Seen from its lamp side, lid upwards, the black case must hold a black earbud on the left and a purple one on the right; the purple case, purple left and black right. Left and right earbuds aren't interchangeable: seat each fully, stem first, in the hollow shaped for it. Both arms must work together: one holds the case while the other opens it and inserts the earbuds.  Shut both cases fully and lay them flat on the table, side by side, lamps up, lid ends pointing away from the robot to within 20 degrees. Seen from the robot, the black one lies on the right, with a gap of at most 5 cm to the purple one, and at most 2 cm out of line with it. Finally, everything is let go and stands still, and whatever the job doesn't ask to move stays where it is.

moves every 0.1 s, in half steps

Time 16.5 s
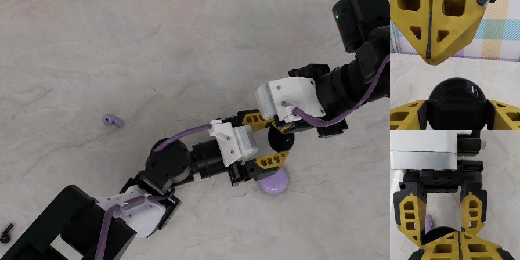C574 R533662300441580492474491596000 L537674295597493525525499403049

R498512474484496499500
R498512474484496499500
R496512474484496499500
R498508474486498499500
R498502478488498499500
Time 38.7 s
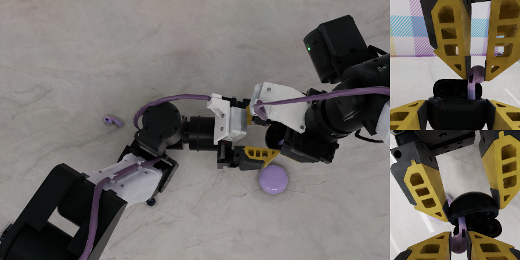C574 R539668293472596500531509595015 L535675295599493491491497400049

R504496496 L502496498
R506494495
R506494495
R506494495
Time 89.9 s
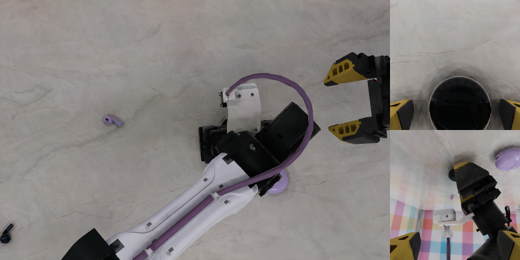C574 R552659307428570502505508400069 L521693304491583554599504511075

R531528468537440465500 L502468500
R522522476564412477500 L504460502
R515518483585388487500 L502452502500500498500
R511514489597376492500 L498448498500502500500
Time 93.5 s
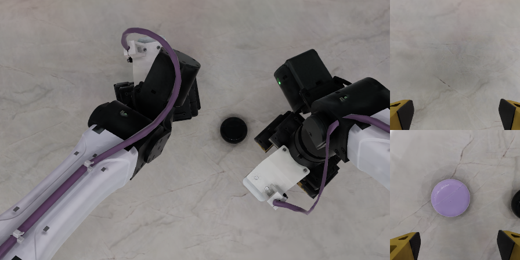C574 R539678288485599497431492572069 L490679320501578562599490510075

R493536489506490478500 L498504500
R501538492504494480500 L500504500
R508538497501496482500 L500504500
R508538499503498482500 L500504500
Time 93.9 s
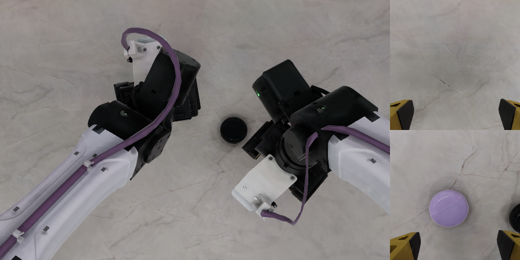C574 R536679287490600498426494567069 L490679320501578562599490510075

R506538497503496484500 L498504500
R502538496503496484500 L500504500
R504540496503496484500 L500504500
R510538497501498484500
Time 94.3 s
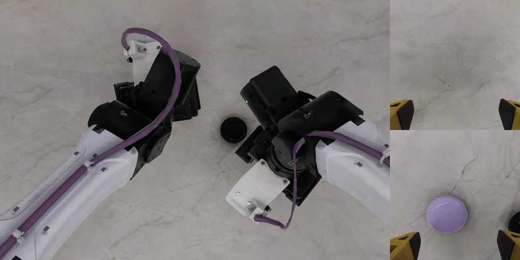C574 R534681286494600499424496564069 L490679320501578562599490510075

R514534499501500486500
R516530501501502488500 L498504500
R516528501501502488500 L498504500
R514528501501502490500
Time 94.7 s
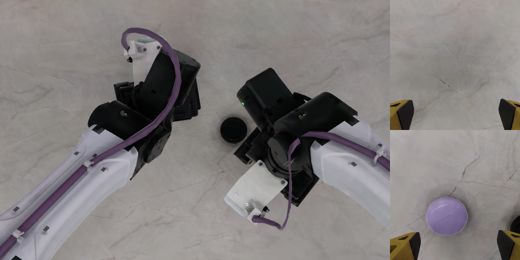C574 R534682286496600499423498564069 L490679320501578562599490510075

R512524499501502492500
R508516499500500494500
R504506500
R500500502
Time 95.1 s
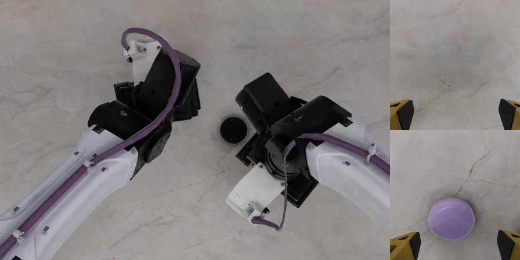C574 R536685286499600499424500565069 L490679320501578562599490510075

hold
hold
hold
R502512498500500500492
R504522496500500500492
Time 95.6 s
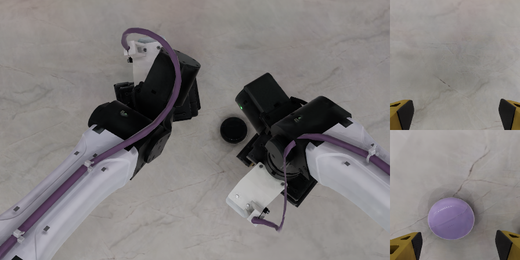C574 R536685286499600499424500565064 L490679320501578562599490510075

R506528497502502502495
R506526500
R502520506
R501514508
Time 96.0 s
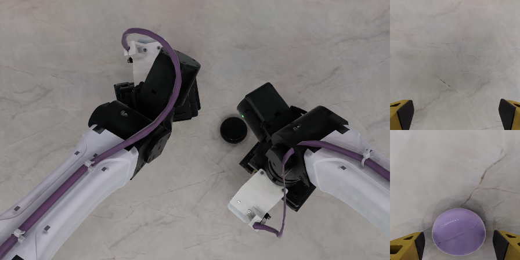C574 R537690285499600500424500565062 L490679320501578562599490510075

R503516506502502500500
R506518502
R506516502
R504508502
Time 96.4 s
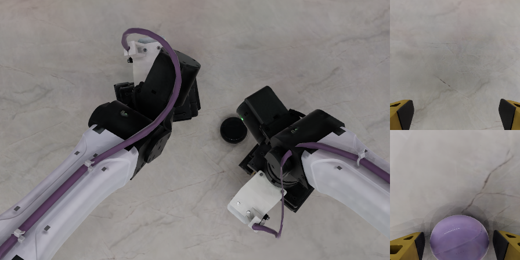C574 R537692284499600499424500564062 L490679320501578562599490510075

R504502504
R504500504
R504500504
R504500502
R504500502
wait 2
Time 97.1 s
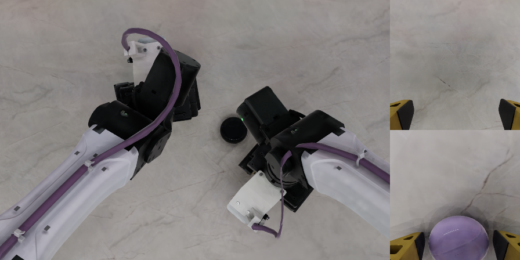C574 R537692285499600500424500565062 L490679320501578562599490510075

R502500500498500500460
R502500500498500500460
R502500500498500500460
R502500500500500500460
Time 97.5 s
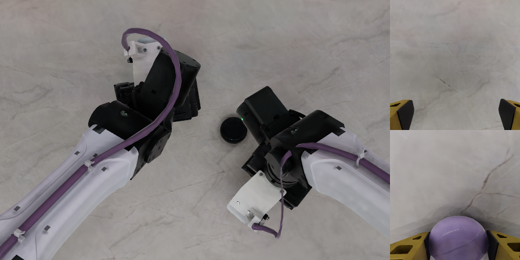C574 R537692285499600500424500565049 L490679320501578562599490510075

R502500500500500500460
R502496500498514500490
R502490498498528500490
R502488498498542500490
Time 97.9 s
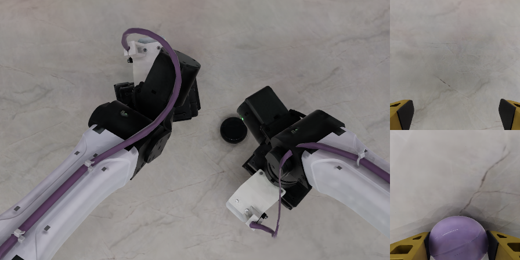C574 R537692285499600500428500570049 L490679320501578562599490510075

R502486498498550500490
R498484498498552500490
R496480498498554500490
R494480500500556500490
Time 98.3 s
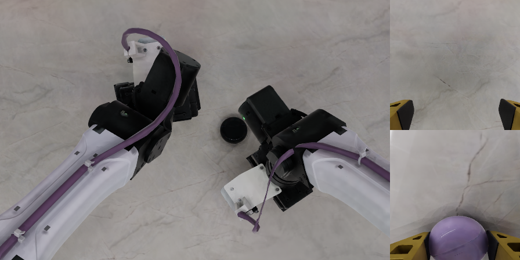C574 R538692284500600500447500585049 L490679320501578562599490510075

R492478503500556500490
R490478505502556500490
R489480507502556500490
R490484505502556500490
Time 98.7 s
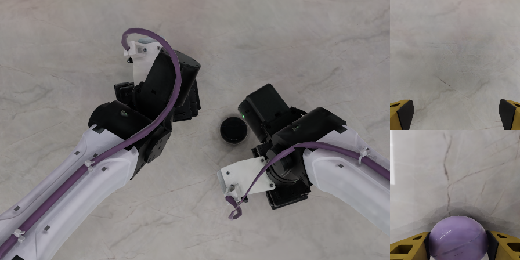C574 R537691284500600500472500596049 L490679320501578562599490510075

R490486505500556502490
R490490505500556502490
R490494505500556500490
R488500505500554500490
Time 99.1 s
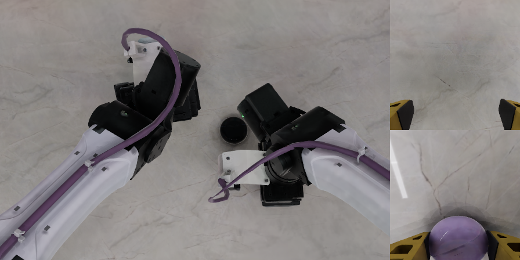C574 R537692284500600500499500600049 L490679320501578562599490510075

R488502505502550500490
R490500505502536502490
R490498505502520502490
R490500505502510502490
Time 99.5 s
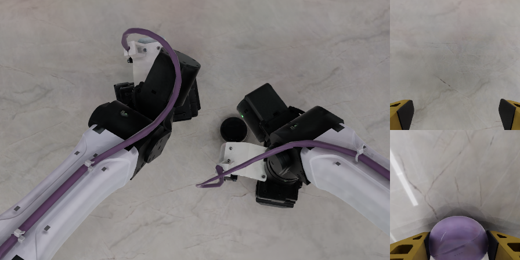C574 R537692283500600500515500599049 L490679320501578562599490510075

R490500505
R490498505
R490500505
R490498505
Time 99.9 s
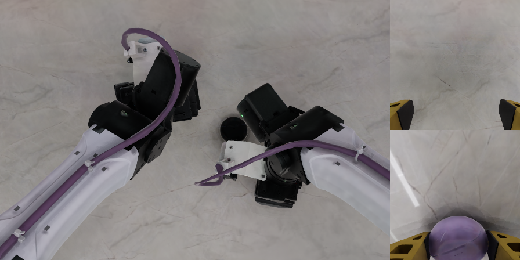C574 R537692283500600500518500598049 L490679320501578562599490510075

R492498505
R492498505
R492498505
R492500503
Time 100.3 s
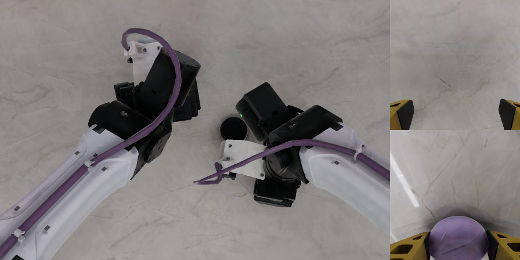C574 R536692284500600500518500598049 L490679320501578562599490510075

R494500502
hold
hold
hold
R498500502500500500517
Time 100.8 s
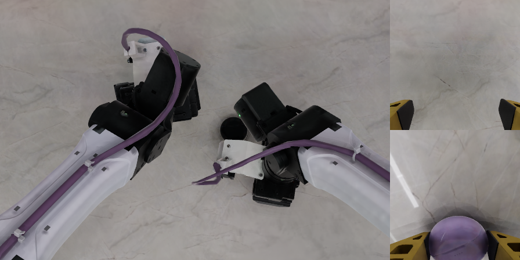C574 R536692284500600500518500598049 L490679320501578562599490510075

R500500502500500500517
R500498500500500500516
R500494502
R500492502
R500492502
R500488500
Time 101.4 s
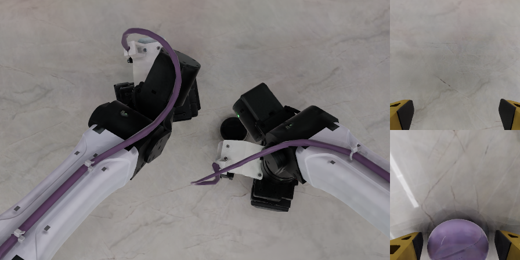C574 R536693284500600500517500598065 L490679320501578562599490510075

R502484500
R502478498
R502472498
R504466494
